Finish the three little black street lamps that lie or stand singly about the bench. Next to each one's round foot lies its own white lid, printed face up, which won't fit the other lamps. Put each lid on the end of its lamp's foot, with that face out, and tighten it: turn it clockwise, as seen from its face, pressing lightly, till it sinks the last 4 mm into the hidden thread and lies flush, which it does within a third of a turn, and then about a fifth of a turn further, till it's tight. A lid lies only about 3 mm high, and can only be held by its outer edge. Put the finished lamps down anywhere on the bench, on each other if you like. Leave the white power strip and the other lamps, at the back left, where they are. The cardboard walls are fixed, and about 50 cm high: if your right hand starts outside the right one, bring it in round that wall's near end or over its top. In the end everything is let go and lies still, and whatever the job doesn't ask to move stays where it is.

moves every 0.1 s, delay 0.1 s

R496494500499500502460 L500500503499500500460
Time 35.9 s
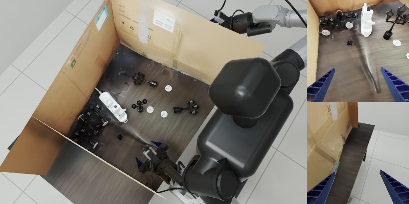C573 R564783430421558518523502597104e659698384 L489813289441557557570501571103e577752208

R491488500498501504460 L500501506499500500460
R483476504496503508464 L499501512499501501464
R478467505495503512482 L499502515498502501483
R476463509494504514493 L499503517498502501494e492513507
R476462512493505515500 L499503517e490512505
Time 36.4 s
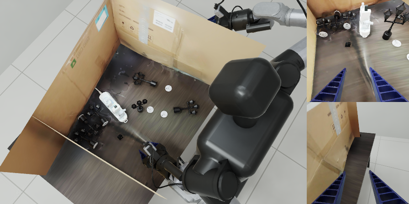C573 R557772431414548517526512596055e660700383 L488814293441558556571504570054e577756212

R476463514493504515500 L501504517499502501500
R476464515493504514500 L500504516498502501500
R476464516493504514500 L500504516499502501500
R475464516493503514500 L500503516500502501500e488509502
R474464516493503513500 L501504515499503501500e485508499
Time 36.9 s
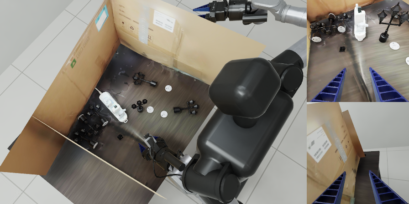C573 R544753439406527519527532591055e658707386 L488816301441558556573507568053e574761216

R473464515494503513500 L501504516499503502500
R471464514495502512500 L500504515500502501500
R470465513495501511500 L501504515500503501500e487507501
R467465511497501509500 L501504514500503502500e485507498
R466466509497501507500 L502505514500503501500
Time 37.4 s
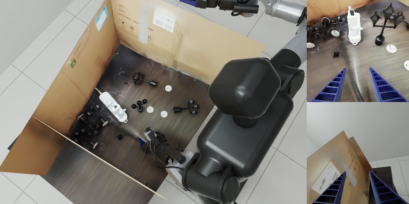C573 R529735446403508521522547585055e651711393 L488818309442557558575510565053e569765218

R465467505498500505500 L501505514501503501500
R466469503500499503500 L500504513501503501500
R468473500 L501504511501502501500
R470476498 L501502510501502501500e487504498
R473480496502499499500 L501503508501502501500e484503495
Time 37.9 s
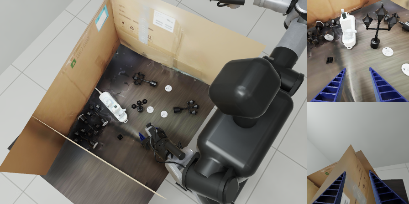C573 R512719447402502521519550584055e639707401 L488820315444555562578510562053e565768219

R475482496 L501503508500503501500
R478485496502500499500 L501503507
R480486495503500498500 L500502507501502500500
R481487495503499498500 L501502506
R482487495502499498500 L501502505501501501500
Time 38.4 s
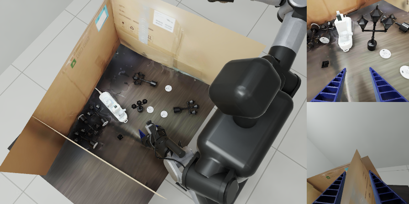C573 R499711445402504519519547586055e630700405 L488821318445554564580510560053e559769218

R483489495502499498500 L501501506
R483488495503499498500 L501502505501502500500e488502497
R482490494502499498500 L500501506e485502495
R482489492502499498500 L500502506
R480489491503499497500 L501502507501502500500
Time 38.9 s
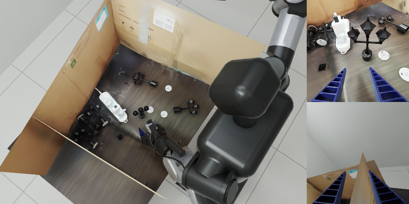C573 R490706441402507517519544588055e622693406 L488821321446552566581510558053e556770218

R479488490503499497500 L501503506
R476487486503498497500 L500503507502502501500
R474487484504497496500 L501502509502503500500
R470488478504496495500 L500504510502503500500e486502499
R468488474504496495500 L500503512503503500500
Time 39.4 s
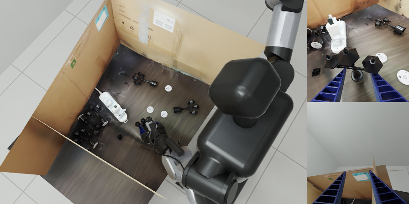C573 R477701434402513514518538591055e610683404 L488822324449550570583508555053e553771219

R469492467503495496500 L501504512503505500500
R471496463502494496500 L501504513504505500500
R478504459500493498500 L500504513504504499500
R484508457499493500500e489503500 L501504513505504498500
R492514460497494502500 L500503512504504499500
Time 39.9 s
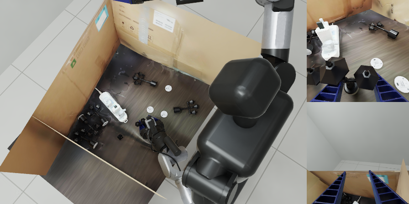C573 R463699415402518504510535593055e598676400 L488824331454545577587504549053e546772219

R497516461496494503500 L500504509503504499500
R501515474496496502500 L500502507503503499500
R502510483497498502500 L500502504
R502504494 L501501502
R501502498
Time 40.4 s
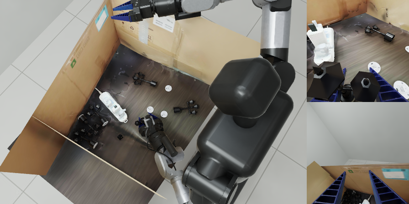C573 R462705400401514496502540591055e597679402 L488825335459542581589500545053e541773220

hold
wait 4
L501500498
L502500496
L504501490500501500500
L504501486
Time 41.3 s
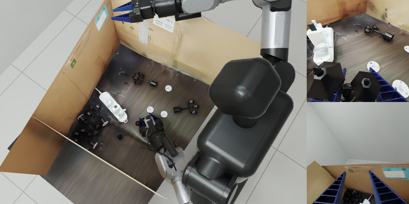C573 R462705400401514496502541591055e598680402 L489825334459542581589500545053e541772219

L502503484500501500500
L500502483500501500500
L498504483500502500500
L497505484500503500500
L495510487
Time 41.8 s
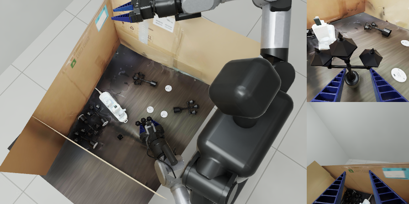C573 R462705400401514496502541591055e598680402 L490826326462541583591499542053e540769213

L495513491499501500500
L497512495
L498512498
L499508500
L499506500
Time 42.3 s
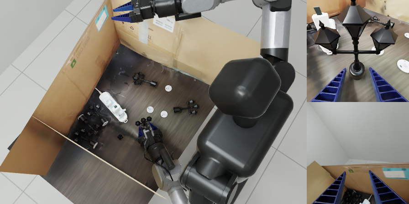C573 R462705400401514496502541591055e598680402 L489832323463542583591499540053e538768212

L500502500
hold
hold
hold
L500500499500501500460
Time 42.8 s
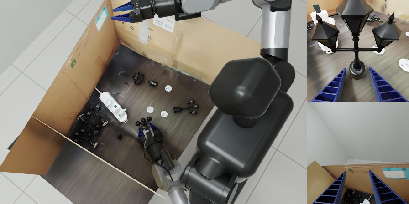C573 R462705400401514496502541591055e598680402 L489833323463542583591499540053e538768213

L500501499500501500460
L499500500500500500461
L500500500500500500468
L500500500500500500468
L500500500500500500468
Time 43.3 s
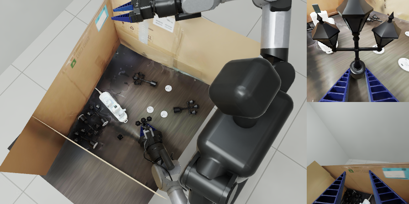C573 R462705400401514496502541591055e597680402 L489833323464542584592500540033e538768212

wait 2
R501506495498499497500 L500498500
R501513490496498494500 L500495500
R502525481493496489500 L501491499501498498490
R504534475491495486500 L502488498502496497490
R505539473491495484500 L502487498503494495490
R506542472491496483500 L504487497504492493490
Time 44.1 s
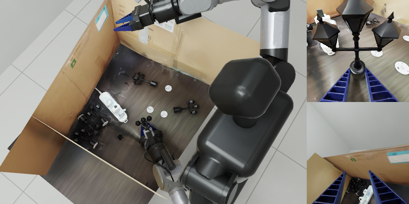C573 R464717392405530488505550586055e594678401 L489829323462541583590496543033e540767211

R507542472493496483500 L505487496506490491490
R508544473494496483500 L506488495507489489490
R509544474495497483500e482506498 L506489495508487488490
R511545475496497483500e481509498 L506489494509486487490
R511545474497497484500 L506491493511486485490
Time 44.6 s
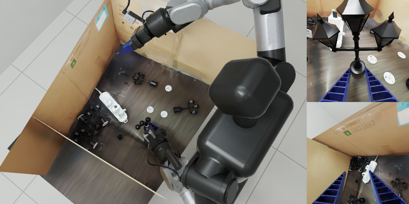C573 R468740378420556477517557580055e585678398 L493823321454539580577474558033e554767212

R512546475499498484500 L506492493512485484490
R513547476501497484500 L506491493513484483490
R514547477501497484500e477513494 L506491492515484483490
R515548479502498485500e477516495 L504492491516485482490
R515547478503497486500 L504493491516485481490
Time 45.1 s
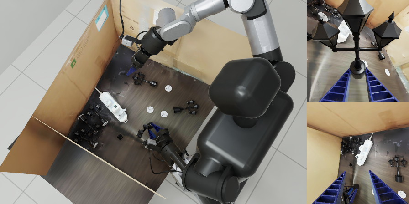C573 R474765366441576474529551581055e573681394 L496818318444536575546438564033e569763215

R516548479505497486500 L502491492516486482490
R518549482506497485500 L501492493517486481490
R518548482507496486500e474521487 L499492492517486481490
R517547483507497487500e476526488 L498491492517487481490
R519548481507497487500 L496491492517488480490
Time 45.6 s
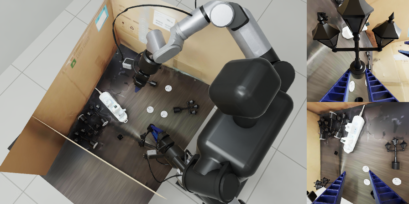C573 R483790356463591480535534587055e559689386 L497814314438534570502411546033e577760217

R519547482508496487500 L495491493517489480490
R521548486510496487500 L493491493515490480490
R520547488510496488500e479536478 L491491493514491480490
R519543489510495489500e484540482 L489490494513492482490
R517539486507497490500 L489491495511494483490
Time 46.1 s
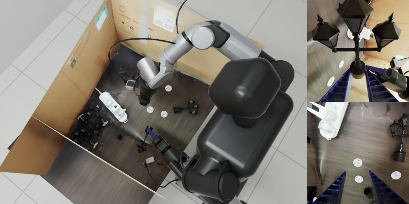C573 R493814348486599494533510594055e546702374 L494809311438538569461409514033e578758216

R512527489505497493500 L491493496507496488490
R508518497505498495500 L492493498504497493490
R504508501503499498500e500514498 L496497499502499497490
R502503500e502509505 L498498500e495500495
R501500498
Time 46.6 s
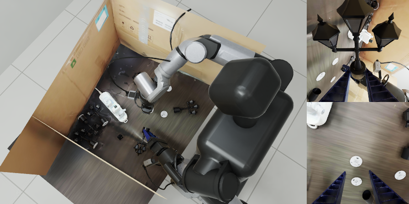C573 R497824345495600502530500596055e542713367 L491807310441541569446416503033e578759216

hold
hold
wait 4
R501505500
R500510500
R500516500
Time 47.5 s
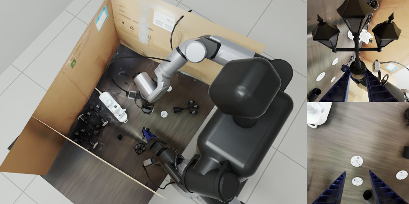C573 R497826344495600501530500595055e543715367 L491807310441541570446416504033e577759215

R500519500e504526501
R501519500e506528502
R501516496
R500511498
R500508500
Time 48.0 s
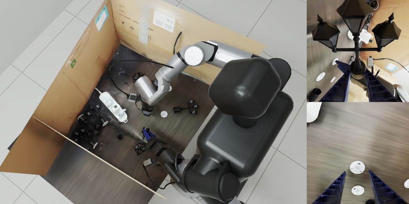C573 R497834343495600501530500595055e544725367 L491807310441541570446416504033e577759215

R500506501e505514502
R500505501e505515503
R500503499
R499502501
R500501500
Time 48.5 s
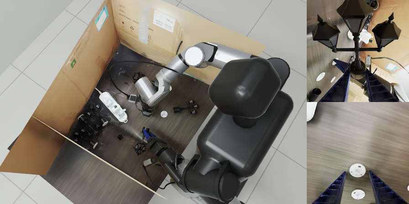C573 R497836344495600501530500595055e545729367 L491807310441541570446416504033e577759215

hold
hold
hold
R500501500500500500477
R500502500500500500477
R501502500500500500487
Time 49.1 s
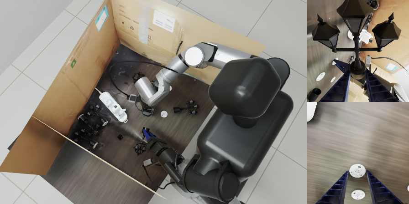C573 R497836344495600501530500595041e545729367 L491807310441541570446416504033e577759215

hold
R501499500
R501497500
R501498500500500500506
R499498502e502504502
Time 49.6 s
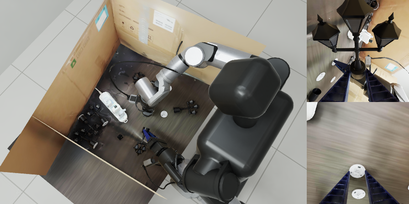C573 R497836343495600501530500595036e545729367 L491807310441541570446416504033e577759215

R499499502e502504502
hold
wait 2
R500501501
R500503501
R500503501
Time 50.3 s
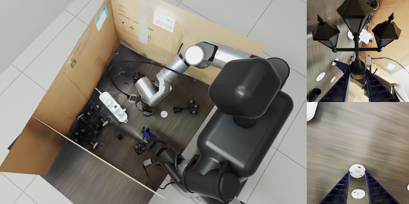C573 R497836343495600501530500595036e546730368 L491807310441541570446416504033e577759215

R500503500
R500502500
R500502500
R500500500
R500497500
R500497500
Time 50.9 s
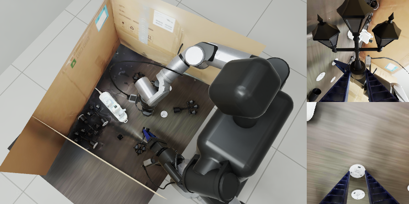C573 R497836343495600501530500595036e546730367 L491807310441541570446416504033e577759215

R499498501
hold
hold
R499491500500498500490 L500499499503499498490
R499482500500496499490 L499498499505498497490
R496475497498484499490 L499497500507497496490
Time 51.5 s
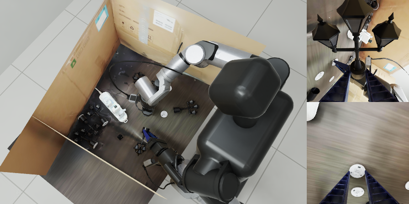C573 R497834344496600501528500596036e546729368 L491807310441540570445417500033e576758214

R494472495497474500490 L499496500509496495490
R493476494496470500490 L499497499508497496490
R494481493495467500490 L499497500508497496490
R494485493495467501490 L499497500507497496490
R493486494495467502490 L500498500506498497490
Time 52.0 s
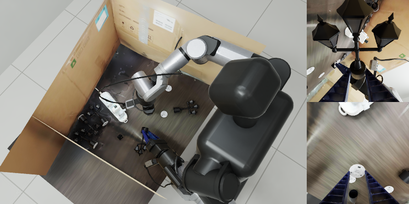C573 R495822341498600493475507597036e545723370 L490804310439534572439422485033e573758211

R493488493494466502490 L499498500506498497490
R493488493494467503490 L499498500505499497490
R494488492493467504490 L499497500505499497490
R495488492493467504490 L500498500506498497490
R496488492492468505490 L500498500506498497490
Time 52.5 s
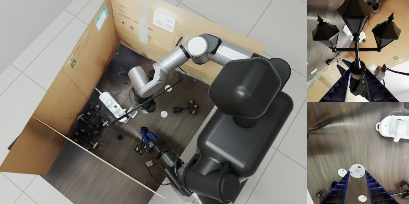C573 R492816337501598481421512560036e545722371 L489803309438529573435428474033e569757207

R496488491491468506490 L500499500505499497490
R496486491491469507490 L499498500505499497490
R496485490491469507490 L499498500505499497490
R497483489490469508490 L500498500505499497490
R497482488489470509490 L500498500505499497490
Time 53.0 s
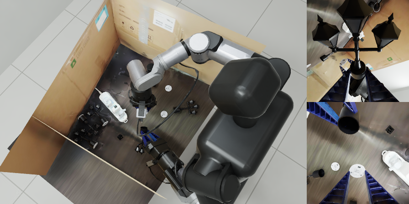C573 R489808332505594467400505500036e546722373 L489802309438525574432435466033e563757204

R497481489489471510490 L499498500506499497490
R497480488489471511490 L499497500506498497490
R497479487488472512490 L500498500506499496490e493500498
R498478486487473512490 L500497500507499496490
R498478486486473513490e499496500 L499497499507499496490
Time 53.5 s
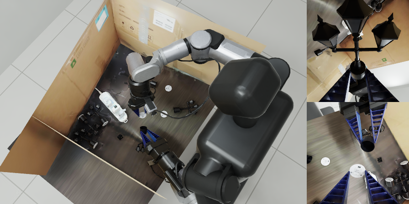C573 R488797325509587452418479447036e547722374 L489800309438521575429444457033e558757202

R498478483486474514490e498496497 L499497500508498495490
R498483485489478514490 L498496500509498495490
R500485480488479513490 L499496500510499495490
R501495483491487508490 L499497500509499495490
R501503487495495503490 L500498500507499496490
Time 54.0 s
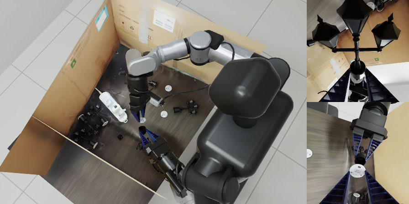C573 R488788317513577438456448427036e546722373 L488798309437514576426459446033e552757200

R501504493498498501490e499498499 L500499500503500498490
R500501497e499496501
R499502503
hold
hold
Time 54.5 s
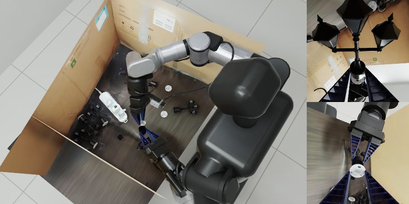C573 R488788314513576436459445427036e546723372 L488798309437512577425463445033e550757200

hold
R501503498
R501505497
R500508494500501501490
R500511493
R502510493
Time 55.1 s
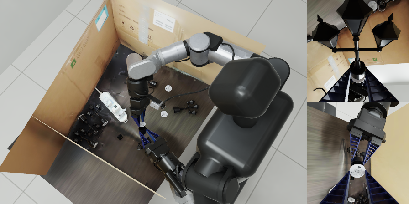C573 R488790313512576436459445427036e546723372 L488797309437512577425463445033e550757200

R502510493
R501508494e498497497
R501506496e498496498
R501504497501506494490
R501505496501513489490
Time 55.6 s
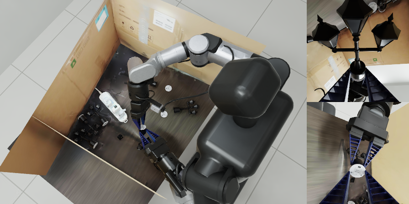C573 R488794310512576436457446428036e546724371 L488798309437513577425463445033e550757200

R502504496502521483490 L500497501
R502503495503528477490 L500497501
R501502496503529475490 L500496502
R501502496503529475490 L499496502
R501502496503530475490 L500496502
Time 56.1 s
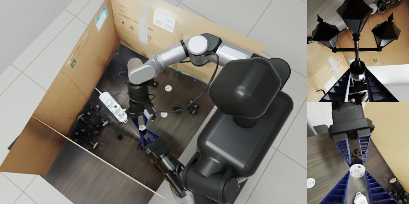C573 R488795310510575434413475459036e545722370 L488799308437514576425463445033e550757200

R501502496503530475490 L500496502
R500501497503530476490 L500496502
R500501498503530476490 L500497502
R500501498502525479490 L500498502
R500502498502520483490 L500498501
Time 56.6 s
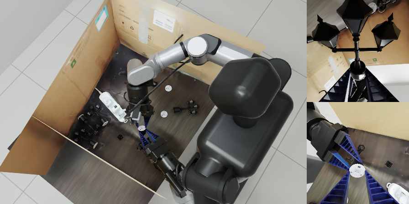C573 R488795310506574433403521514036e544720369 L488798308437513576425463445033e550757200

R500502498501511491490 L500498501
R500501498 L500498501
R500501498 L500498501
R500501498 L500498502
R500501498 L500498501
R500501498 L500498501
R500501498 L500498501
R500501498 L500498501
R500501498 L500498501
R500501498 L500498501
R500501498 L500498501
R500501498 L500498501
R500501498 L500498501
R500502499501507495490
R500502499502514489490
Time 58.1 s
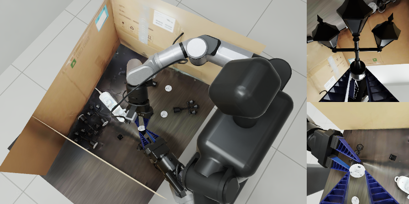C573 R488795309506574433410533529036e543719367 L488798308437513577425463445033e550757200

R500502499502519484490
R500503499502523481490
R500503499502520483490
R500503498502516487490
R500503498502509493490
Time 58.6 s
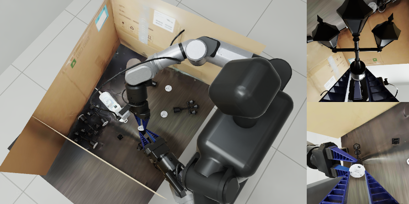C573 R488795310504575434440554558036e543719366 L488798308437513577425463445033e550757200

R500503499
R500503499
R500503499
R500503499
R500503499
R500503499
R500503499
R500503499
R500503498
R500503499
R500503499
R500503499
R500503499501507495490
R500503499501514489490
R500503499502520484490
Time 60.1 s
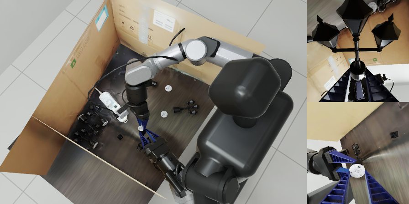C573 R488795310503576435453559566036e542718366 L488798309437513577425463445033e550757200

R500503499503524481490
R500504499503520484490
R500504499502516487490
R500504499501509493490
R500503499
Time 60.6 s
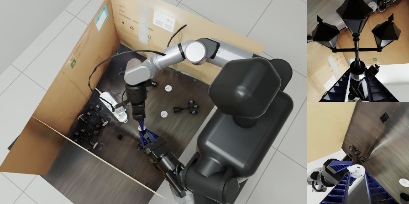C573 R488795310502577436495564577035e542717365 L488798309437513577425463445033e550757200

R500503499
R500503499
R500503499
R500503499
R500503499
R500503499
R500503499
R500503499
R500503499
R500503499
R500503499
R500503499501507494490
R500503499502514488490
R500503499502516487490
R501503499502515487490
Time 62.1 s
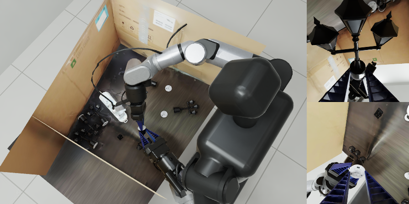C573 R488795310502578437514562577035e542717364 L488797309437513577425463445033e550757200

R501503499501508493490
R501502499
R502502498
R502502498
R501502498
